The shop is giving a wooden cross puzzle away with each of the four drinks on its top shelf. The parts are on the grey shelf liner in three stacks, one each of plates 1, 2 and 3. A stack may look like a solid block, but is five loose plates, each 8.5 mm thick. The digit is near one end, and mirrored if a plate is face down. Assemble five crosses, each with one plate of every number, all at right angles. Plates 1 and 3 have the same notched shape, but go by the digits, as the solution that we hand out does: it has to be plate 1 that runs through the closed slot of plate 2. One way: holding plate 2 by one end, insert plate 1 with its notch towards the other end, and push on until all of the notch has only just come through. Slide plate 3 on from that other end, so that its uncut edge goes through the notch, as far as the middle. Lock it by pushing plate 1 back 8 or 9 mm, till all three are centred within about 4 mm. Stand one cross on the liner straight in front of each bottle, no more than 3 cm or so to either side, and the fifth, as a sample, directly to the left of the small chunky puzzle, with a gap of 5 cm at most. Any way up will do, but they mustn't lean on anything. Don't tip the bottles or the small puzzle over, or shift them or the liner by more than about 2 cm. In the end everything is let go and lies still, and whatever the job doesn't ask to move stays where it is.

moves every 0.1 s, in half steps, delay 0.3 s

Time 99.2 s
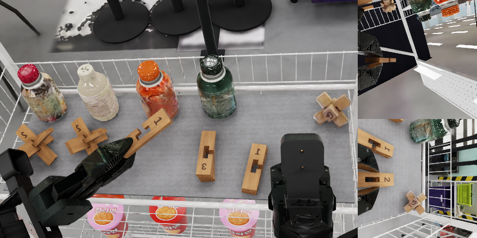C552 R517670349508558581599501489024e552608224 L457640346585463536477410462008e364615264

R457450510510480529490
R457448510510480531490e504498487
R457452508508480531490e501500490
R457450510508482531490
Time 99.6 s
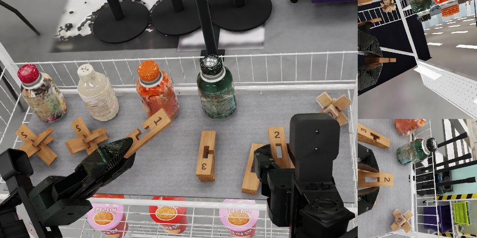C552 R509659351488553584598518502024e556605223 L457640346585463536477410462008e364615264

R459452511510482529490
R459450511510480529490
R459450513510480531490
R462448515510482531490
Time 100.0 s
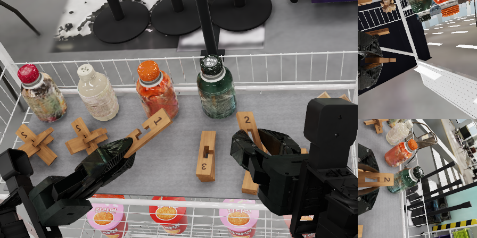C552 R499649352464542583590539519024e557605222 L457640346585463536477410462008e364615264

R459450513508482529490
R459448513510480529490
R457450514510480529490
R459456511508482529490
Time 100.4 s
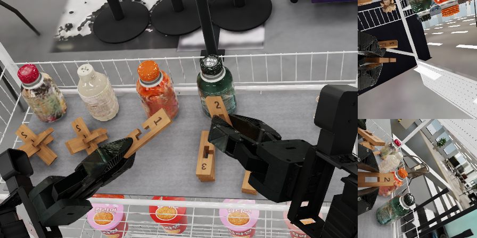C552 R489639354444526578575556535024e555606224 L457640346585463536477410462008e364615264

R464476505504490518490
R478498499501498506490
R481502494
R483502494500498502490
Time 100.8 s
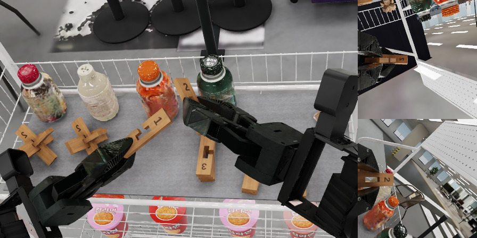C552 R480630355430508571557567548024e552608229 L457640346585463536477410462008e364615264

R483500494
R485500496
R485502494500498502490
R487500496
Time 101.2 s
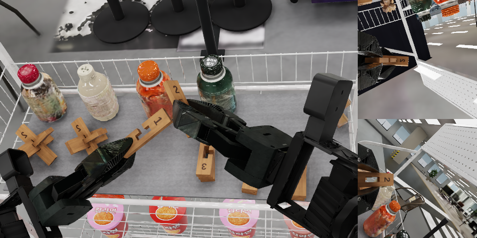C552 R477630355429507570555568549024e550609230 L457640346585463536477410462008e364615264

R494500499
Re492508497
Re494508497
hold
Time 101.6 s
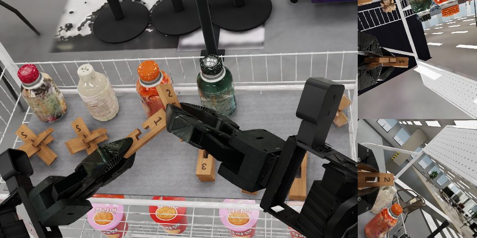C552 R474631354428506569554568549024e549610230 L457640346585463536477410462008e364615264

hold
hold
hold
R500492500504502501490
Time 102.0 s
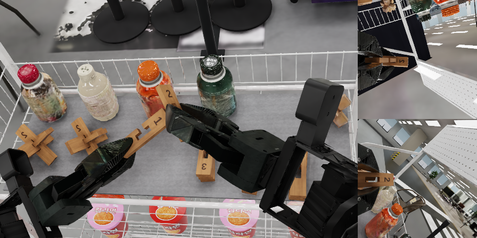C552 R474631354428506570554568549024e548610229 L457640346585463536477410462008e364615264

R500488498508502501490
R493498495
R489504495
R485506494
R485508492
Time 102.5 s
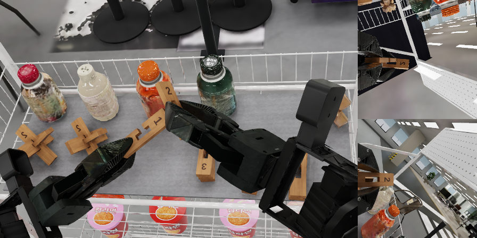C552 R474629354429504570554567551024e548611228 L457640346585463536477410462008e364615264

R489508493
R492508501
R495508509
R495510511
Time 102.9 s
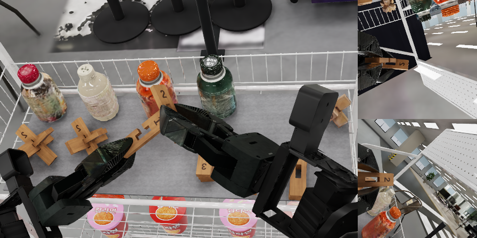C552 R472630353429503570554567551024e547612228 L457640346585463536477410462008e364615264

R495510509
R497510504493496505490
R496508501487490510490
R496506501487488510490
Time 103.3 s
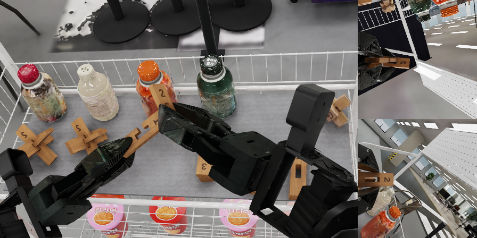C552 R472631354429503571554567551024e546612230 L457640347585463537477410462008e364615264

R496506501487488510490
R496506501487490510490
R496506501487488510490
R494506501487488512490
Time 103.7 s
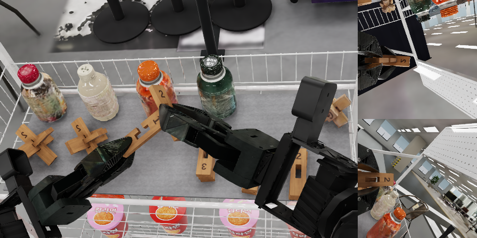C552 R471632355425503566546574549024e546611233 L457640347585463537477410462008e364615264

R494506501487488512490
R494506499487488512490
R492506499487488510490
R492506497487488512490
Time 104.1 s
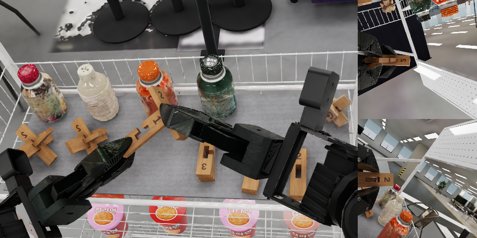C552 R471632355419502559536581546024e545609238 L457640347585463536477410462008e364615264

R492504497489488511490
R491504495493492507490
R491504493
R487506490
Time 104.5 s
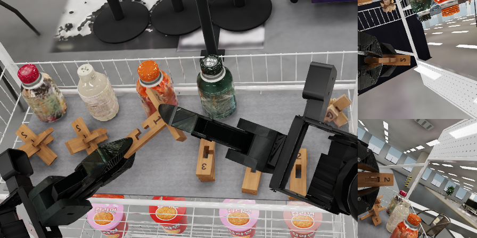C552 R470633354414500551525588541024e544607243 L457640346585463536477411462008e364615264

R483506490
R483506490
R483506490
R481508490
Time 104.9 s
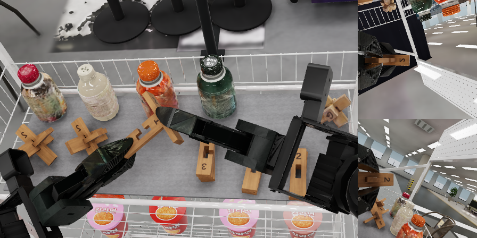C552 R469633353413499550522589540024e543607245 L457640346585463536477411462008e364615264

R481508490
R481508490
R481508490
R481508490
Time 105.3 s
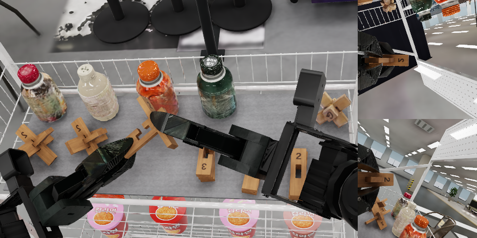C552 R466634352413499550522589540024e542608244 L457640346585463536477411462008e364615264

R485506492
R489504493
R493502495
R493502495
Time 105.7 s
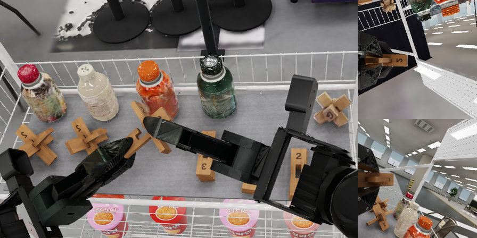C552 R464635351413499550522589540024e541609243 L457640346585463536477411462008e364615264

R493502495
R493502495
R496500497
R496500497
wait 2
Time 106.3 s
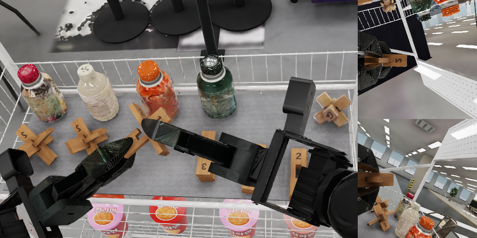C552 R463636351413499550522589540024e541609243 L457640346585463536477411462008e364615264

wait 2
R500500500500500500518
R500500500500500500518
R500500500500500500516
R507502505500502498507
R507502505
R506500503
R504500503
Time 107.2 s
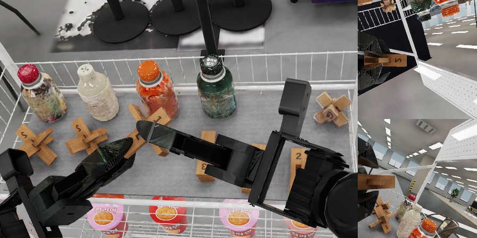C552 R462636350413499549522589540040e541610243 L457640346585463536477410462008e364615264

hold
R527496494
R555492489
R559500490501506492500
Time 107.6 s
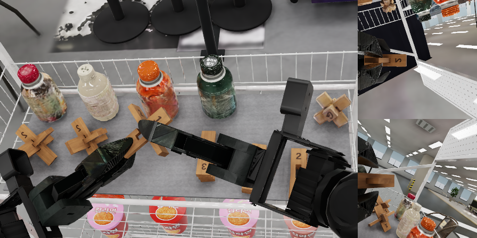C552 R462636351413500549522589540041e542609242 L457640346585463536477410462008e364615264

R543506492500510484500
R527512492499512478500 L498500500513500508493
R522516499500516472500 L496500503527500519493
R516518498500516470500 L494496503531502522493
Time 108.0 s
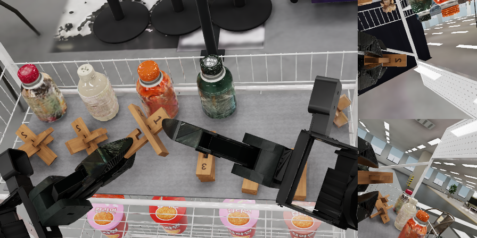C552 R472636349415504552527588539041e547608239 L457640346585463536477410462008e364614265

R516516496500516470500 L496494501531502520493
R516516498500518470500 L498494500531502520493
R514518498500518470500 L498496498531502522493
R510518499500516470500 L498496502531500522493
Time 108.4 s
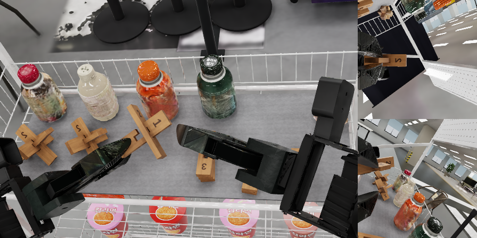C552 R478640350424521562550580533041e551607232 L456640347590468530489416446008e362613266

R508518499500516470500 L498496500531500520493
R504518499500516470500e486516488 L498496500531502520493
R498520498500516470500e481520492 L496496501531502522493
R494516501500516472500 L496496503531502522493
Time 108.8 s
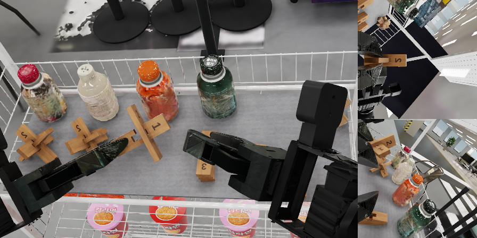C552 R482645350441538571571566524041e553607228 L455640347595477523501430429008e358610267

R492516501500516470500 L498496500533502522493
R488518502500516470500 L498496500533500520493
R484516504500516470500 L498496500531500520493
R482518504500516470500 L498496500531502522493
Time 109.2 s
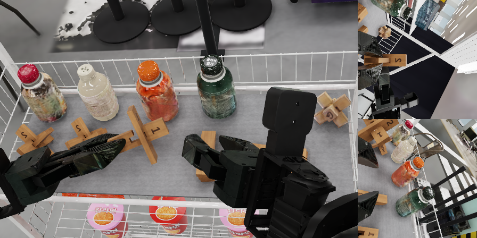C552 R484649351462550578587547513041e549610227 L454640347598488518510449415008e355607268

R478516505500516470500 L498494502531502522493
R478518505500516470500 L498494502531502520493
R480520505498516470500 L498496498531502520493e483490496
R485528506498514472500 L496496501531502520493e483490494
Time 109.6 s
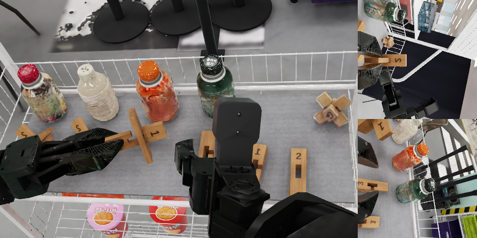C552 R483654352485556581597525500041e542614231 L452640348599500517516472405008e351604269

R485530510499514476500 L496494501531500520493
R491536509498508486500e459512513 L496494503524500515493
R493528509 L502492498515502508493
R505526505 L502498498509500507493
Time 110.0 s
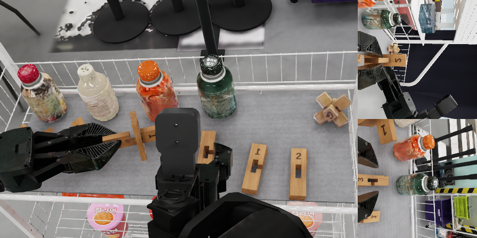C552 R480658354507557582599504488041e532618236 L451640348598512517518497402008e348601269

R501520504 L502498500507500505493
R498518502 L502498500507502505493
R499518504 L502498500507502505493
R501516504500500498500 L500498500506500503493
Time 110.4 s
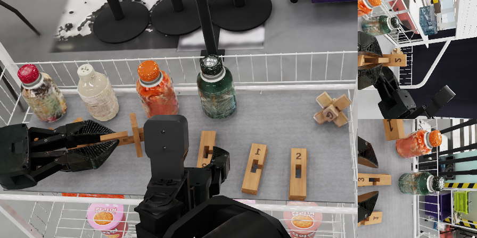C552 R480663355511557581599501486041e527619238 L451640348597517519518509402008e346599269

R499516504 L500498500506500503493
R499510504
R498504502
hold
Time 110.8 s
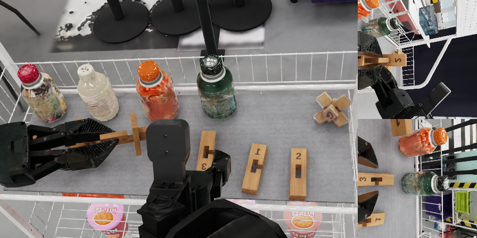C552 R480666356512557581599500486041e526620238 L451640349596519519517514402008e345598269

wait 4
R500520500
R500540500500502500500
R501546496
R499536494
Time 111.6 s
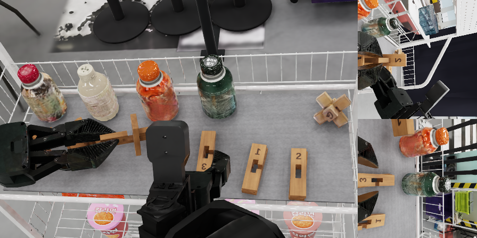C552 R480667357512557581599500486041e525620238 L451640349596520519516515402008e345598269

R502518498500502500460
R499508496500502500460
R497504496498500500468
R499504496498500500476
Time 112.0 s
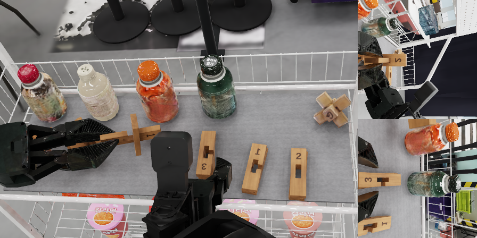C552 R480674357513557581599500485037e523620238 L451640349596520519516515402008e345598269

R499504496498500500476
R499504496500500500476
R499482496 L504504499
R499460496 L506508499
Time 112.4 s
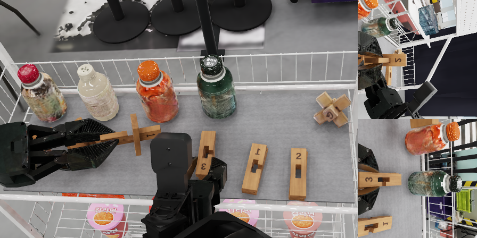C552 R480674357513557581599500484024e523621238 L451640349596520519516515402008e345598269

R501436494504496499490 L508512499
R502424488508494497490 L506514499
R503426473512492496490 L506514499
R499432464514488496490 L504514499
R501444464514488496490 L504512499
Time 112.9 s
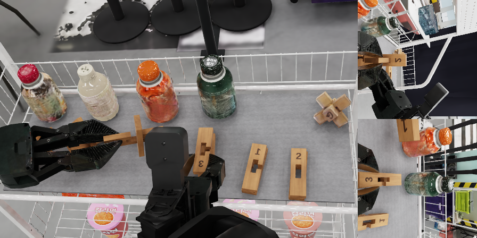C552 R480666355512556582599499486024e526620237 L452641348596520519516515403008e346599269

R497442464514488496490 L504512497
R493438461514486496490 L504512497
R494444467514488496490 L504512499
R481444476515486494490 L504512499
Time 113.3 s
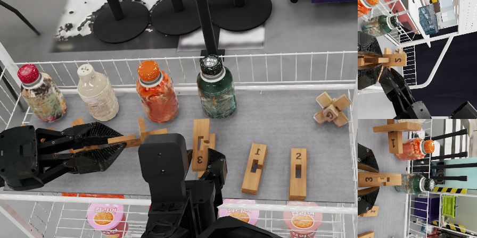C552 R480654348508549587600497493024e535618232 L453642348596520519516515403008e347600270

R467442480517484494490 L504512497
R472456488514488496490 L504510497
R471466496514488496490 L504510499
R468468502514488496490 L504510499
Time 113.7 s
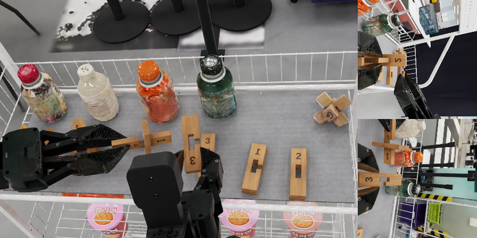C552 R478643342501540592600493502024e542615228 L454644348596520519516515403008e348601270

R468470502512490496490 L502510500
R474474501510492497490 L502508498
R478478501508492499490 L502508498
R488484502506496499490 L502506498
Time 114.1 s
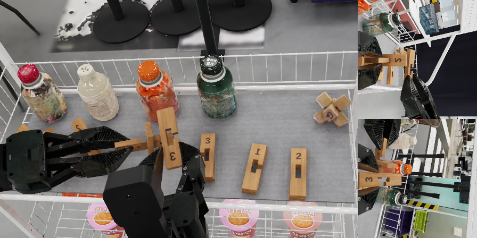C552 R472636341494531595599489510024e543614228 L455645348596520519516515403008e349601270

R492496503504498499490 L502506500
R488502504504498499490 L502508500
R489506506504496497490 L502508498
R489506506 L502508498
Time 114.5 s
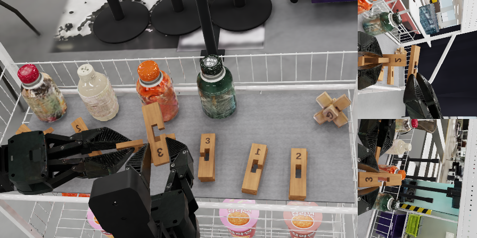C552 R468634341491527596598487513024e543614229 L455646348596520519516515403008e350602270

R491506505504498499490e489508495 L502508498
R490504503e489508493 L502508500
R498506500 L500506500
L500506498
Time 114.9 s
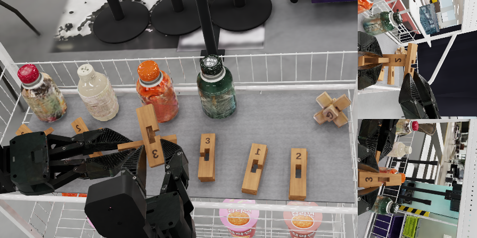C552 R466635342489526596598486515024e542615229 L456646348596520519516515403008e350602270

R500496502 L500504498
R500496502 L500504498
R500496502
R502498502
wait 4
R498506502504500499490
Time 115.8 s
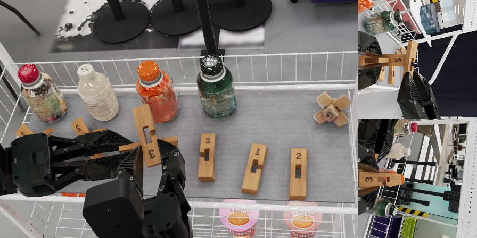C552 R465636342488525596598486515024e541616228 L456647348596520519516515402008e350603270

R497510504
R494518501502500500490
R499508506
R503508508
R508502511
R510500513
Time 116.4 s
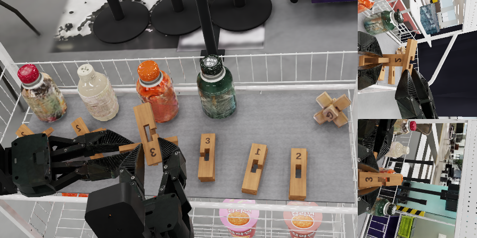C552 R465637343489522597598485514024e540616228 L456647348596520519516515402008e350603270

R507502509
R505500505490498513490
R504502503481496527490
R506498503478496531490 L502496498
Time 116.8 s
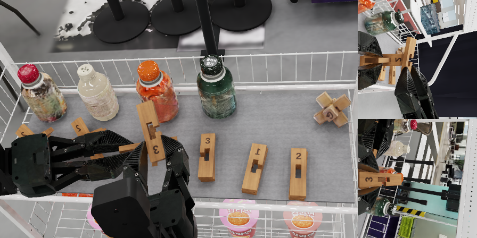C552 R466637345488522597598486515024e541616228 L455647348596520519517515403008e350603270

R506500503478494531490 L502496498
R504502501478492531490
R502502502478492531490
R500502500490498513490
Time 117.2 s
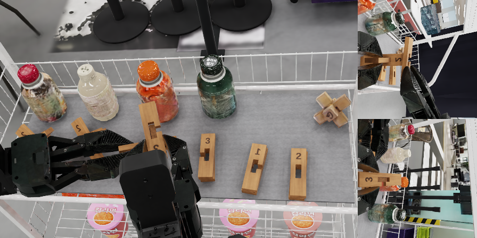C552 R466638345480532593598507519024e543615228 L455647348596520520517515403008e350603270

R500506498499502496490e489508495
R495508495501502494490
R494510497499500496490
R494512501497500494490
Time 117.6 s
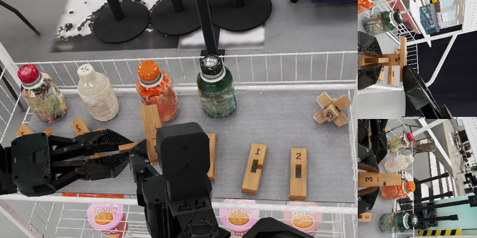C552 R466639345472539588595523521024e545614227 L456647348596520519516515403008e350603270

R496516501497500494490
R496514503497500494490
R496516501497500494490
R496508501
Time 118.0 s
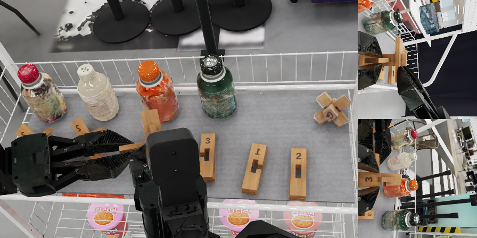C552 R466641345474540588596519520024e543615227 L456647348596520519516515402008e350603270

R498504500
hold
hold
R498506500501500494490
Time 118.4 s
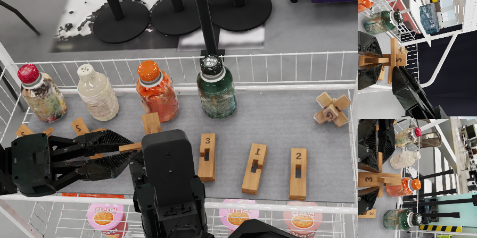C552 R466643345475542587597517520024e542615228 L456647348596520519516515402008e350603270

R498510500501500490490
R494508499501500494490
R490502497
R489502495
R489502491
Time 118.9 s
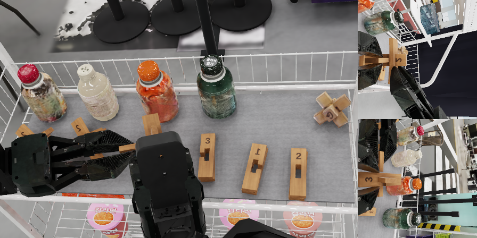C552 R466644345477542588597512519024e542615229 L456647348596520519516515402008e350603270

R491500495
R490500499498498502490
R492502497
R493502495499498504490
